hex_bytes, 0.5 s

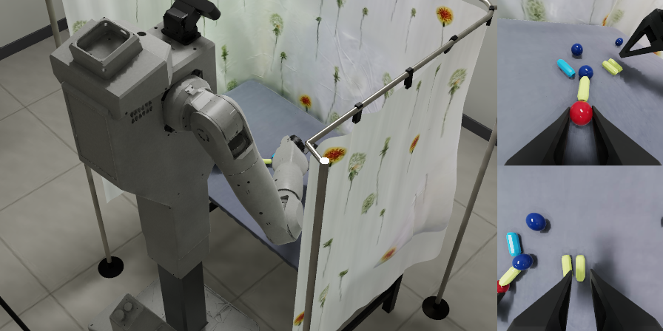R 189 1934 1838, 17 93 32, 71 10 -69, 28. L 14 1964 1932, 87 50 -1, 14 -26 -95, 33. Base. Head 0 57. Camera 1989, 0 72 70, 100 0 0

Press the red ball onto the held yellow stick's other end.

8288247F680C80782CAA982E73A836676802A72CC8800800800800800
